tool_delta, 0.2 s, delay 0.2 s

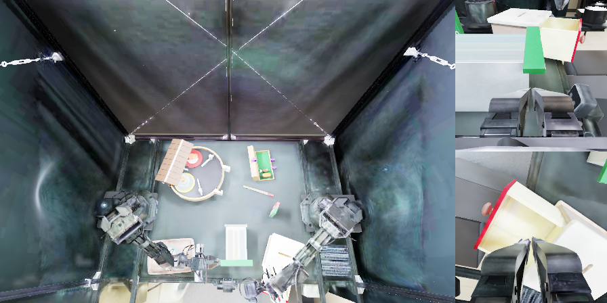R 181 1099 -81, 8 100 -1, -23 2 97, 0. L -42 1161 -11, 94 34 1, 0 1 -100, 0. Camera 1245, 0 91 42, 100 0 0

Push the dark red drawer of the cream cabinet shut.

R516455512510509537500 L519472443480485501536
